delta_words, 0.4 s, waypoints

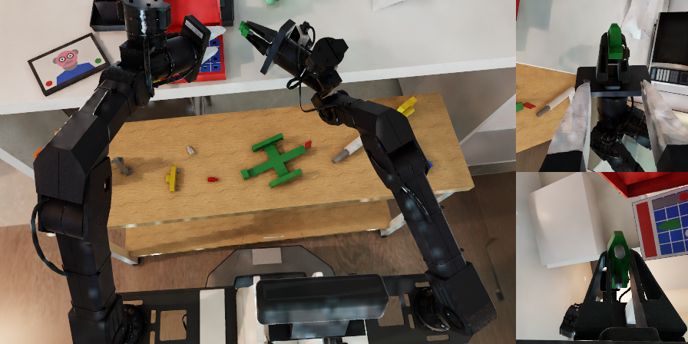R -17 582 562, -83 -20 52, -36 90 -22, 16. L -78 549 499, 59 43 69, 38 -89 23, 39. Camera 705, 0 93 38, 100 0 0

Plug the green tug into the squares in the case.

R left 12 down 5 near 8 tipaway 1 ccw 3 tipleft 2 close 16 L right 0 tipaway 0 open 1
